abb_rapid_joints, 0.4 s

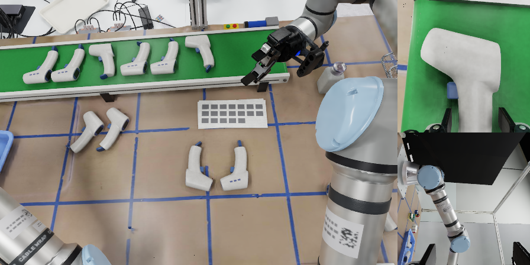R joints 84 -37 46 1 -48 78, 546 -114 318, -65 75 14, 2 -16 99, 88. L joints -44 -153 -32 -77 84 39, 749 905 98, 17 2 -98, 10 -99 0, 56. Camera 178 -13 815, 40 4 -91, -3 -100 -5
T_ROB_R: MoveAbsJ [84.3,-37.4,46.1,1.1,-47.9,77.6], vmax, fine, tool0;
T_ROB_R: g_MoveTo 87.6;
T_ROB_L: MoveAbsJ [-44.4,-152.7,-32.4,-76.8,83.7,39.0], vmax, fine, tool0;
T_ROB_L: g_MoveTo 56.4;

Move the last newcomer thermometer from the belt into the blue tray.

T_ROB_L: MoveAbsJ [-44.4,-152.8,-32.3,-76.8,83.6,39.5], vmax, fine, tool0;
T_ROB_L: g_MoveTo 14.5;
